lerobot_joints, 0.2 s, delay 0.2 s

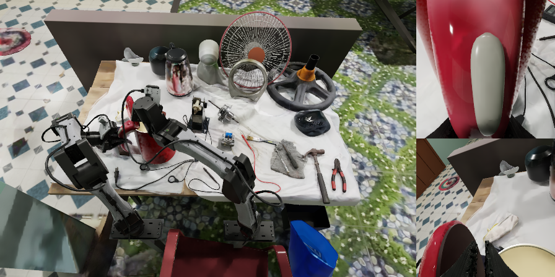R joints 56 109 108 -16 25 35, 378 202 363, 84 48 -27, 33 -83 -44, 9. L joints 37 111 90 -89 58 112, 329 306 189, 36 -79 -49, -90 -43 2, 27. Camera -183 -42 996, 54 -1 -84, 1 -100 2
{"right_j1.pos": 56.0, "right_j2.pos": 109.3, "right_j3.pos": 108.1, "right_j4.pos": -16.0, "right_j5.pos": 25.1, "right_j6.pos": 34.6, "right_grip.pos": 10, "left_j1.pos": 37.5, "left_j2.pos": 110.9, "left_j3.pos": 90.1, "left_j4.pos": -89.5, "left_j5.pos": 58.1, "left_j6.pos": 112.3, "left_grip.pos": 29}

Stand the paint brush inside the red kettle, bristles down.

{"right_j1.pos": 57.7, "right_j2.pos": 90.5, "right_j3.pos": 86.2, "right_j4.pos": -16.1, "right_j5.pos": 26.0, "right_j6.pos": 36.1, "right_grip.pos": 19, "left_j1.pos": 36.9, "left_j2.pos": 110.7, "left_j3.pos": 89.8, "left_j4.pos": -89.2, "left_j5.pos": 58.7, "left_j6.pos": 112.6, "left_grip.pos": 0}
